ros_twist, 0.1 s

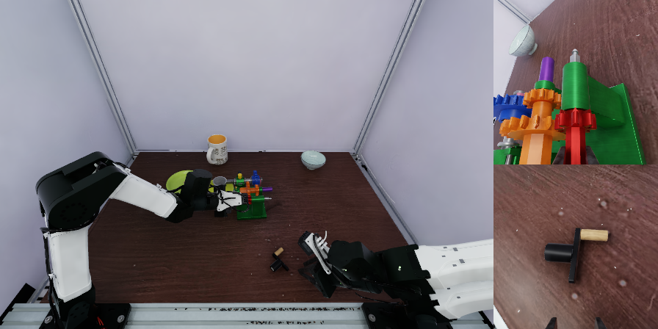R 107 -161 63, 43 57 -70, 71 -69 -13, 26. L 331 21 93, 41 -81 -42, -77 -6 -63, 14. Camera -171 6 665, 77 -1 -63, 0 -100 1

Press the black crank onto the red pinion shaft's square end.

right_twist: {linear: {x: -0.003, y: 0.004, z: 0.000}, angular: {x: 0.00, y: 0.00, z: 0.00}}
right_gripper: {position: 0.026}
left_twist: {linear: {x: 0.000, y: 0.000, z: 0.000}, angular: {x: 0.00, y: 0.00, z: 0.00}}
left_gripper: {position: 0.000}
